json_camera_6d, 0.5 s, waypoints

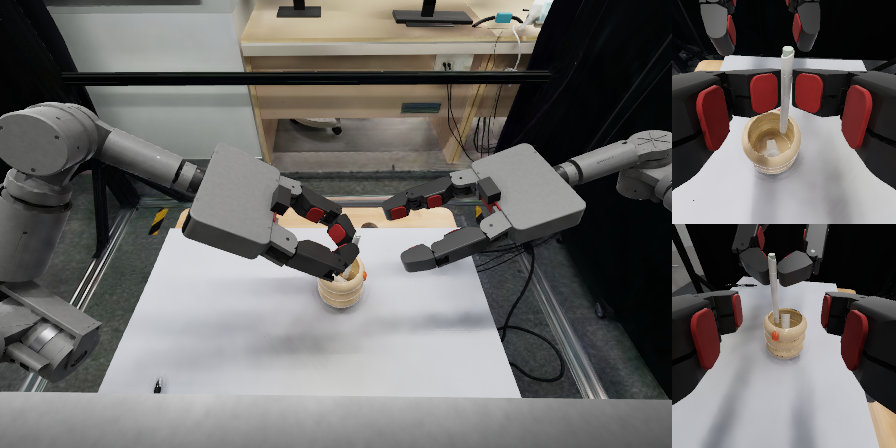R 123 19 613, -93 34 16, -16 -74 65, 106. L 34 44 599, 83 37 42, -1 76 -65, 2. Base. Camera 671, 0 -65 -76
{"right": {"position": [0.123, 0.019, 0.613], "rotation": [-0.337, -0.575, -0.746, -0.164, -0.744, 0.647], "gripper": 0.106}, "left": {"position": [0.034, 0.044, 0.599], "rotation": [0.559, -0.537, -0.632, -0.009, 0.758, -0.652], "gripper": 0.002}, "base": [0.000, 0.000, 0.000]}

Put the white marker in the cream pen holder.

{"right": {"position": [0.122, 0.019, 0.613], "rotation": [-0.332, -0.569, -0.753, -0.164, -0.751, 0.640], "gripper": 0.106}, "left": {"position": [0.027, 0.078, 0.638], "rotation": [0.559, -0.538, -0.631, -0.008, 0.757, -0.653], "gripper": 0.000}, "base": [0.000, 0.000, 0.001]}
